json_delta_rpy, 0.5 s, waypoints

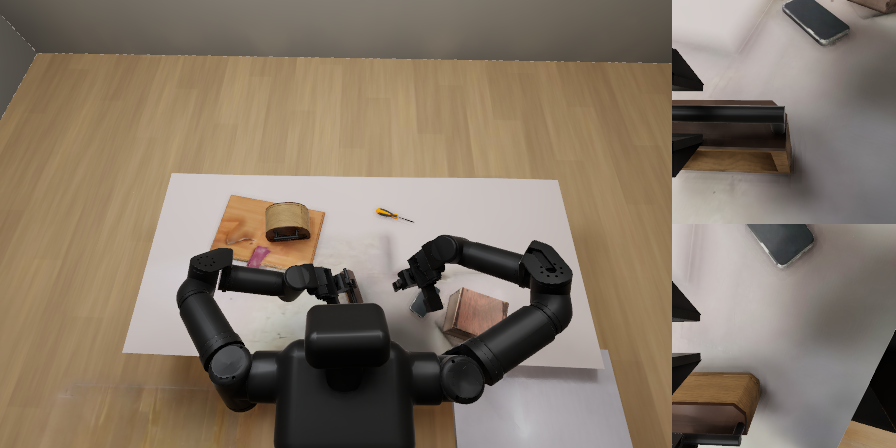R 287 -195 191, -9 28 -95, -29 91 30, 24. L 299 -19 137, 15 -47 -87, -27 82 -50, 33. Camera 6 3 1375, 40 2 -92, 1 -100 -2

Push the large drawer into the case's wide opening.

{"right": {"position": {"x": 0.0, "y": 0.2, "z": 0.1}, "grip": 0.24}, "left": {"position": {"x": 1.4, "y": -8.0, "z": -15.5}, "rotation": {"roll": 0.0, "pitch": 0.1, "yaw": 0.0}, "grip": 0.27}}
